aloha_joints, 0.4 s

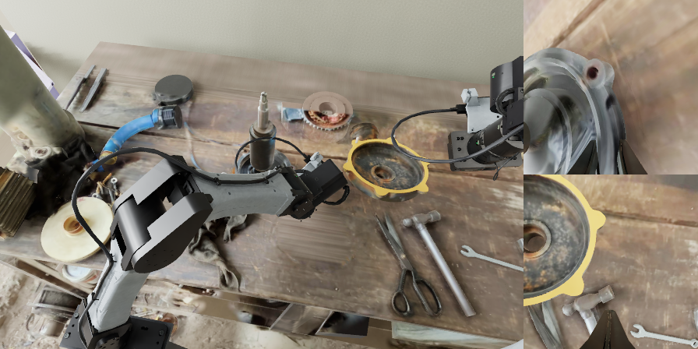R joints 3 98 97 -66 8 -7, 399 -318 213, 41 -12 -91, 10 -98 18, 0. L joints -49 125 87 -30 -39 -8, 392 19 37, 67 19 -72, -34 -78 -53, 15. Camera -21 8 709, 54 10 -84, 17 -98 0
[-0.858, 2.180, 1.516, -0.526, -0.685, -0.140, 0.15, 0.044, 1.707, 1.696, -1.143, 0.142, -0.123, 0.00]

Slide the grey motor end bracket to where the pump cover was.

[-0.935, 2.138, 1.511, -0.480, -0.616, -0.096, 0.00, 0.044, 1.707, 1.696, -1.143, 0.142, -0.123, 0.00]
